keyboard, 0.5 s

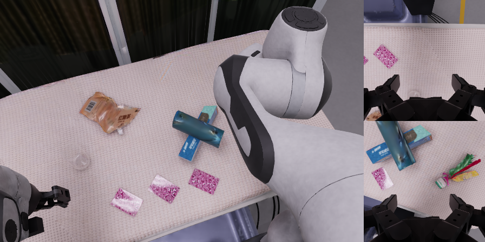R 191 654 339, 0 100 0, 76 0 65, 85. L -316 673 99, 0 100 0, -94 0 -35, 85. Camera 893, 0 90 44, 100 0 0

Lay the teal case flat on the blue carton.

esc
